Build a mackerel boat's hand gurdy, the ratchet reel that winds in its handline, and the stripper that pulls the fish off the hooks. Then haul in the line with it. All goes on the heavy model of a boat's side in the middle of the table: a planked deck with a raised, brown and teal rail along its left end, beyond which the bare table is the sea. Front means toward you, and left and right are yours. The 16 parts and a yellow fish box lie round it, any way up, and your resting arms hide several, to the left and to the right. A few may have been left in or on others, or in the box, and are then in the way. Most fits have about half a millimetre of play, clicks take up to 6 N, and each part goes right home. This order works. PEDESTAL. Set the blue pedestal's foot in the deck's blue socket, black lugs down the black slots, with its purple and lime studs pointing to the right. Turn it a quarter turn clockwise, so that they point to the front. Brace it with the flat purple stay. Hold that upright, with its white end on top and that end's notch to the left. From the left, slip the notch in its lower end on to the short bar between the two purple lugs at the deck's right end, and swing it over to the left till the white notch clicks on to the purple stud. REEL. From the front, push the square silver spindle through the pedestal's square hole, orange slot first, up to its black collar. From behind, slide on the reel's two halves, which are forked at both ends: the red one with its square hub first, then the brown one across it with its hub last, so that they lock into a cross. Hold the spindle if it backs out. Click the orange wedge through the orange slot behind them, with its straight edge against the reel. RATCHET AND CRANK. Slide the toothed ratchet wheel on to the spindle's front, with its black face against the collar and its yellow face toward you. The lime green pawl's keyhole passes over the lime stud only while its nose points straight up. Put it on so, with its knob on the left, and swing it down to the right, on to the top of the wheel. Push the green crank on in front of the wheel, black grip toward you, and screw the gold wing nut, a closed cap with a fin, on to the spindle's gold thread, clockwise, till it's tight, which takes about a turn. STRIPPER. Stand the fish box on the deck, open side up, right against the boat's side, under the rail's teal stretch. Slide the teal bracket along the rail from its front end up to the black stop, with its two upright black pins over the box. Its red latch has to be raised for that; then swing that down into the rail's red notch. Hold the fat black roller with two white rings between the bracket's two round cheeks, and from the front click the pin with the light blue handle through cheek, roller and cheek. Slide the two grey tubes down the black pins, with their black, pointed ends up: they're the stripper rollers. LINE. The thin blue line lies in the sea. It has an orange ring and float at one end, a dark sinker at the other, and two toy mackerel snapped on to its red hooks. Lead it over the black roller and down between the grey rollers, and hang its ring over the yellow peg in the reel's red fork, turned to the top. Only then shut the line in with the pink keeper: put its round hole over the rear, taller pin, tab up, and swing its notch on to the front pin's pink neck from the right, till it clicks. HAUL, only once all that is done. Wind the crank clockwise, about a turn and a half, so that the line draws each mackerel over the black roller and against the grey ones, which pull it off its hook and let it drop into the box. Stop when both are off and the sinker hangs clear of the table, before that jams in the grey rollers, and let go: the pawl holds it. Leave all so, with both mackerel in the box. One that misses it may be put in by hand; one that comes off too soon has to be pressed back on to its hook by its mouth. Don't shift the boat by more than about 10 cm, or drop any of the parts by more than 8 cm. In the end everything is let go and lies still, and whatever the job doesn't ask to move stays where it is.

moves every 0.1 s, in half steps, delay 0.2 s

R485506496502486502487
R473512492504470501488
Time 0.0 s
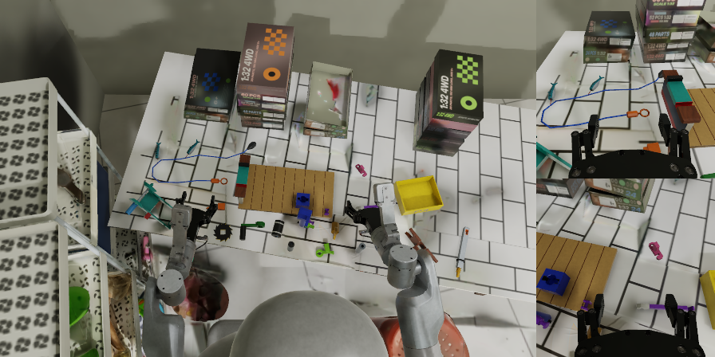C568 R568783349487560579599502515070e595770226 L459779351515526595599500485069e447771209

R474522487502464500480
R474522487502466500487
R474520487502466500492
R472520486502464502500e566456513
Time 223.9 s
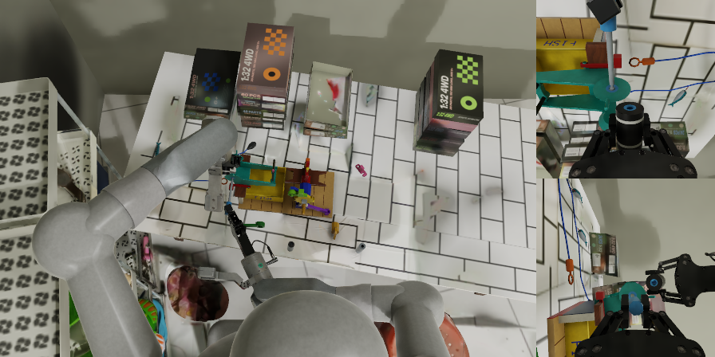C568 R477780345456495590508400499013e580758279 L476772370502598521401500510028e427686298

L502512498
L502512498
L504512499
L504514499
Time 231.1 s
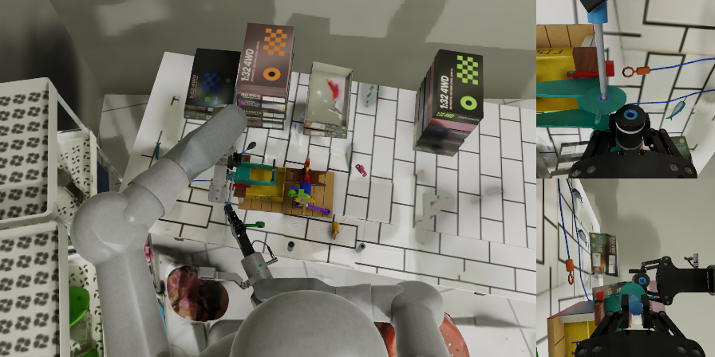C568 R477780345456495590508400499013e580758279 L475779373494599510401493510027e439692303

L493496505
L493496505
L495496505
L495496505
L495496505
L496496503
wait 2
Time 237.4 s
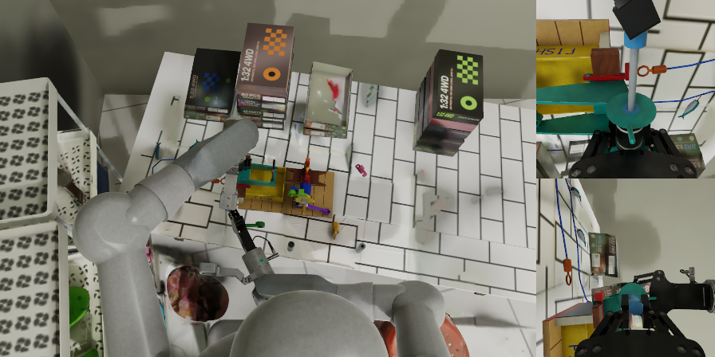C568 R478780347456495590508400499013e581757279 L481784373494598517401492510028e440693303

R503500524 L502500500500500500515
R503500524 L500472502502500502512
R503498522 L498448502504500501500
R500498514 L499454504
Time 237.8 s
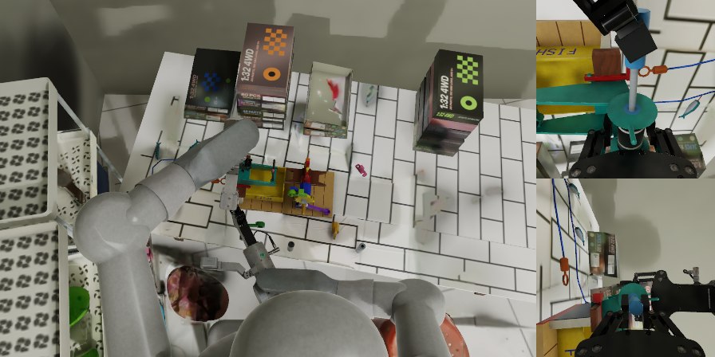C568 R478780351455495589508400499013e581756280 L482783373494598517401492510040e440692303

R499500510 L496462503506498499500
R499500508 L496466501506498499500
R501500508 L496464503506500499500
R501500508 L496472503506500499500
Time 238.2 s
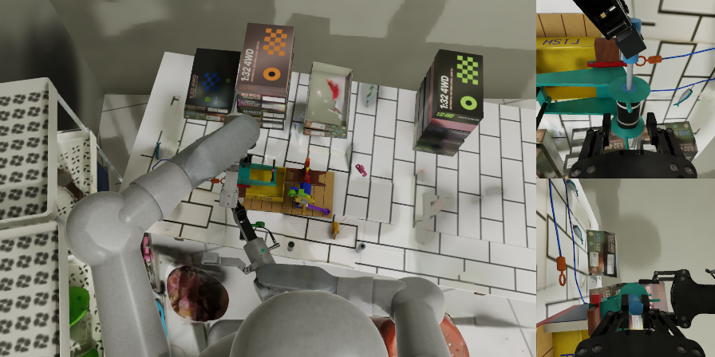C568 R478780354455495589508400499013e580756281 L482775373493598520401491509041e438688302

R501500506 L498478502
R501500506 L496480503
R499500504 L498482502504498499500
R499500504 L496484503
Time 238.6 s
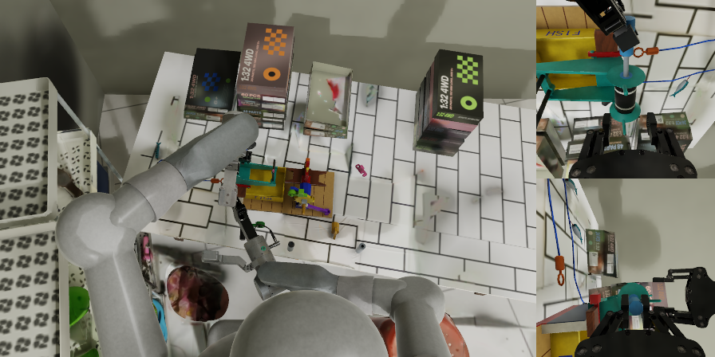C568 R479780355456495589508400499013e580756281 L482769373494597523401491510041e436685301

R501500504e503506492 L496484503504500501500
R501500504e503506492 L496486503
L498492502
L496498503
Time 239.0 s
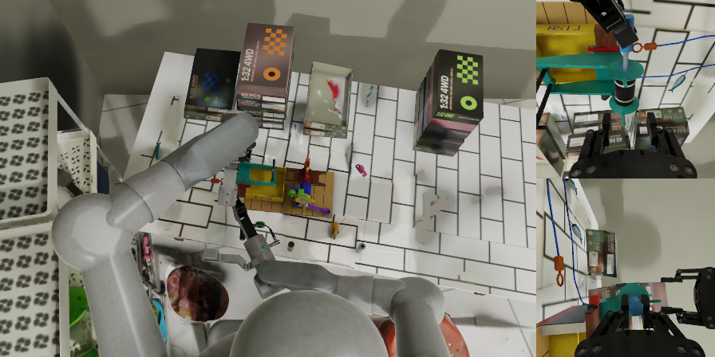C568 R478780356455495589508400499013e580756281 L482766373493597525401491509041e435683300

L498500500
hold
hold
hold
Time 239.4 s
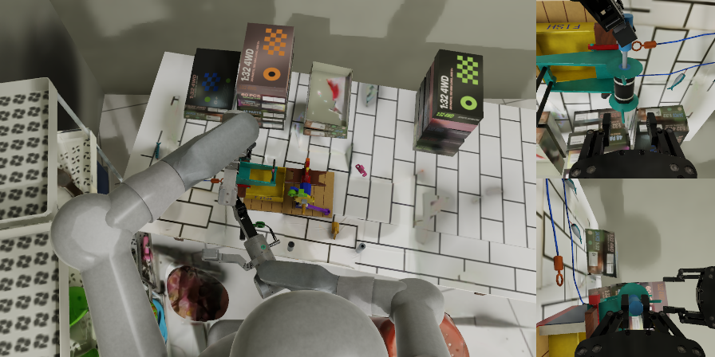C568 R479780356456495589508400499013e580756280 L482766373493596526401491509041e435682300

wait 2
R500500502498500502490
R501500504
R501500506
R501500508
R501500510
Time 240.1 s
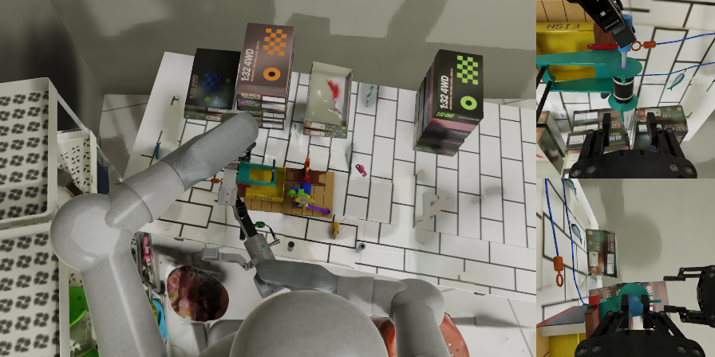C568 R479780356456495590509400499013e580756280 L482766373493596526401491509041e435682300

R502500512
R501498508
hold
hold
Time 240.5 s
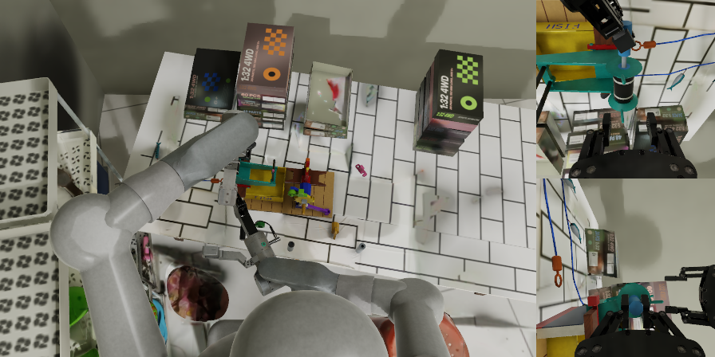C568 R479780358456495590509400499013e580756281 L482766373493596526401491509041e435682300

hold
R501500508
R502500514
R502500512
R501500510
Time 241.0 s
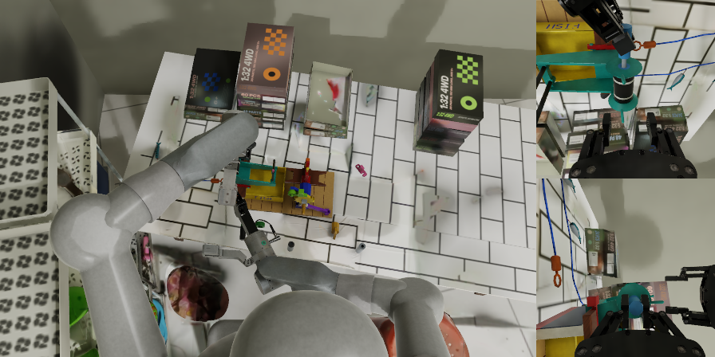C568 R479780359456495590509400499013e580756281 L482766373493596526401491509041e435682300

R500500512
R501500510
R502500512
R502500514
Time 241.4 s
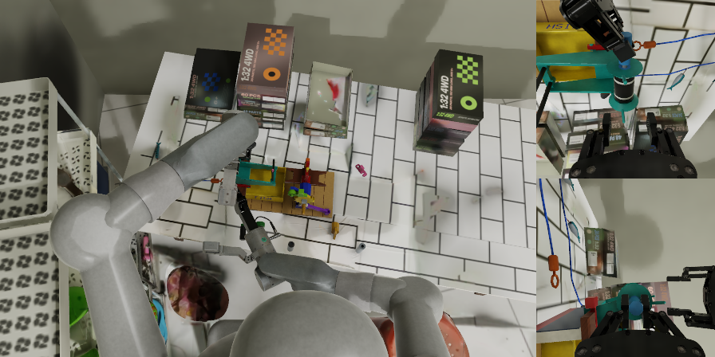C568 R479780361456495589509400499013e580755281 L482766373493596526401491509041e435682300

R503498510
R503500506
R503500506
R503500506
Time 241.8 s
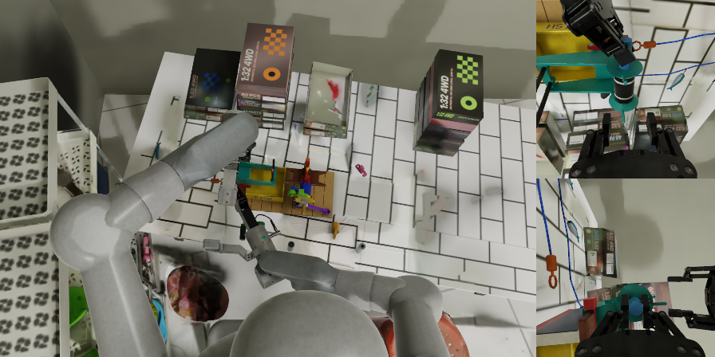C568 R479780362455495589509400499013e579755282 L482766373493596526401491509041e435682300

R503500506
R503500506
R503500506
R503500506
R503500506
R503500506
R503500506
R503500506
R503500506
R500500502
R500500500
R500500500500500500514
R500500500500500500513
R500500500500500500511
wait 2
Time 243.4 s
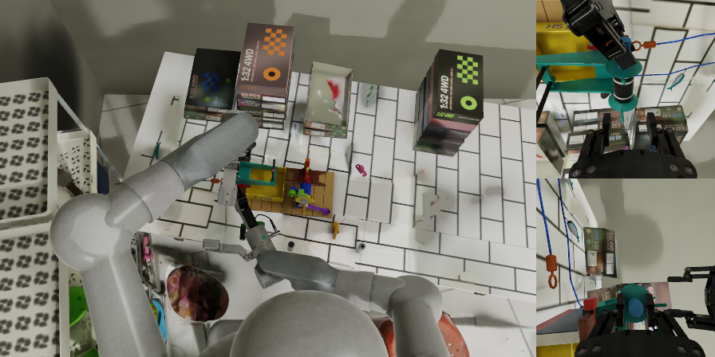C568 R479780362456495589509400499024e579755282 L482766373493596526401491509041e435682300

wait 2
R498500470
R498500440
R495504448
R524504465487498508510
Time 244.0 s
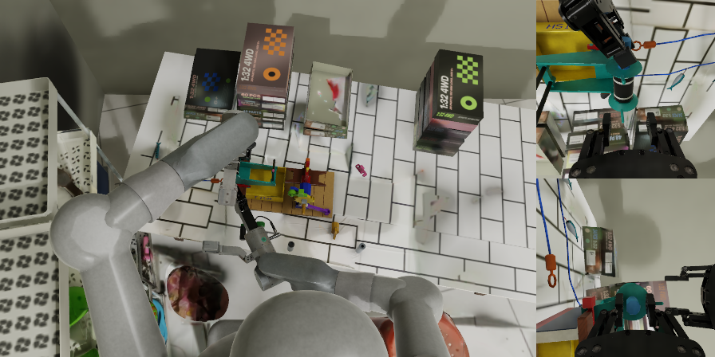C568 R479779359456495590509400499025e580756281 L482766373493596526401491509041e435682300

R550496467480500515510
R568496469474500518507
R571496472472500518500 Le506488499
R552496485482502513500 Le506488497
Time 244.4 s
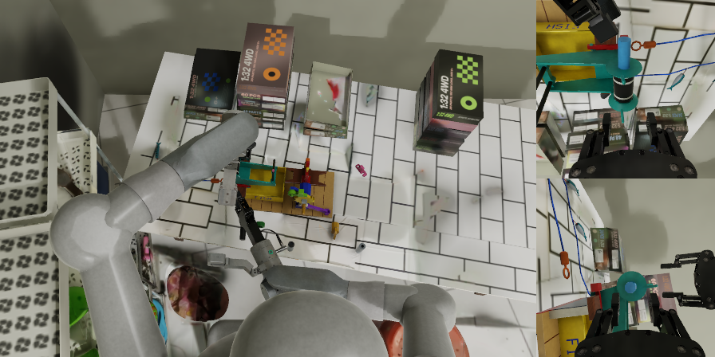C568 R484779351455501589516402509034e588757277 L482766373493596526401491509041e435682300

R545496486483502512500 L517500478502506500494
R548496481480500513500 L538504453501514496494
R554496483482500513500 L543504446501516496500
R554496483482500515500 L541504446501514496500
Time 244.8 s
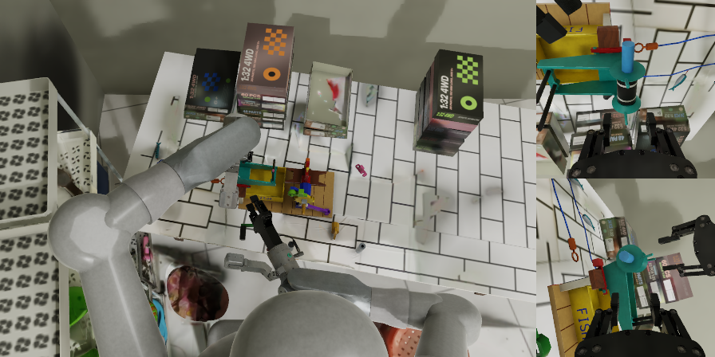C568 R495778347455510589526406523035e600755273 L484766370494596526401491512038e435681299

R556498480478500515500 L543506444501516496500
R554496483480502513500 L541506446501514496500
R554496483482502513500e551484457 L541512446499514496500
R556500480480500515500 L543516444501516496500
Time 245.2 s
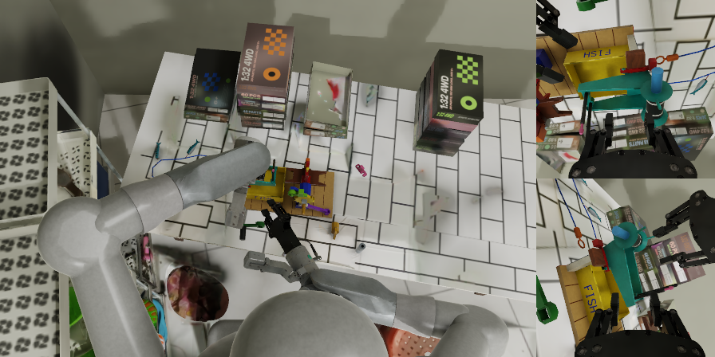C568 R505777344454518587535414537035e611751266 L492767359500596528403493522036e432679297

R556502482480500513500 L539518448501514496500e492512501
R556502482481502511500 L537522447499514496500e494516503
R556502480480502513500 L539532444499514494500
R552504481480500513500 L537532447499514496500
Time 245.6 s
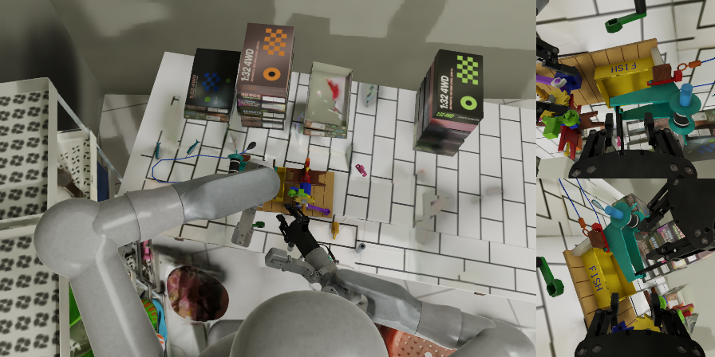C568 R516777340452525584543424548035e621747259 L501769349505595530405495532036e431680297

R554504483482500513500 L535534447497512496500
R558506482480502513500 L539538446499514496500
R556508482482502513500 L537540447499514496500
R554508483482500513500 L537544445498514498500
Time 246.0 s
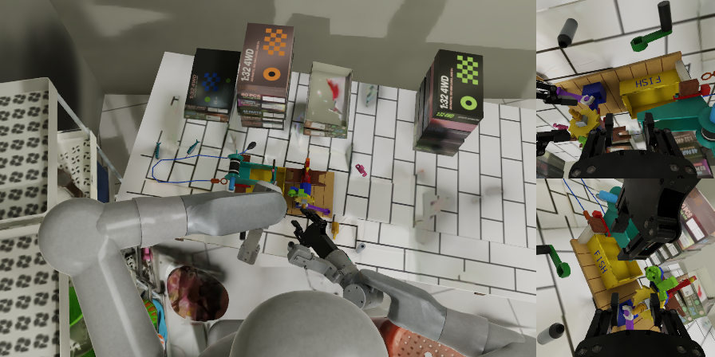C568 R526778337449533580551437558035e630738252 L508775340511595531408497540036e431682298

R556514480480500513500 L537546445498514498500
R556512484481502511500 L535546445498514498500
R558514482479502511500 L530554452498512498500e516538514
R562516480478500513500 L526562456498510498500e518546514
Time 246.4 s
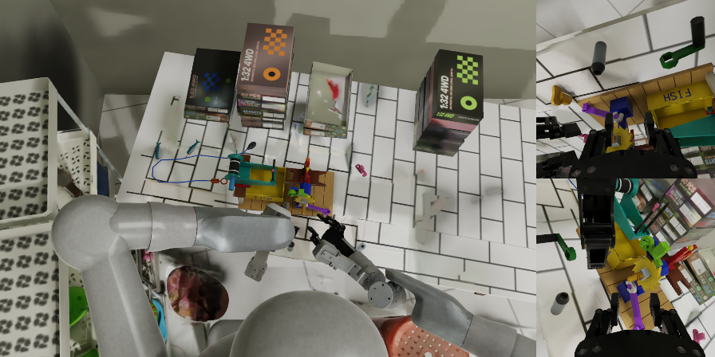C568 R536779333446538575557451566035e637728245 L516782331516594530412499548036e434687301

R554514485483500510500 L519556461498508498500
R560518484481502511500 L509532475
R566520479476502515500 L500514488
R557518486481502509500 L499508494
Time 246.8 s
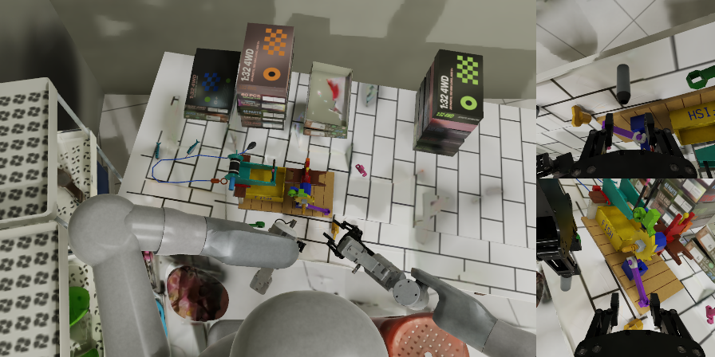C568 R546782330441543569561467572035e641717240 L521790324519593530415500553036e437693303

R553516487483502508500 L499506494
R548514483482500513500 L499506494
R555516487483502508500 L497504496
R535512491491502505500
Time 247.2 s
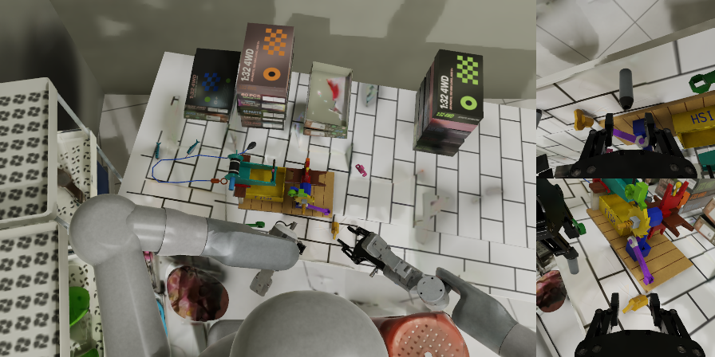C568 R556784326437546562563484576035e642709236 L521791323519594529416500554036e438694303

R525516493492500503500
R519520491492500503500
R520520495492502503500
R515518494494500503500
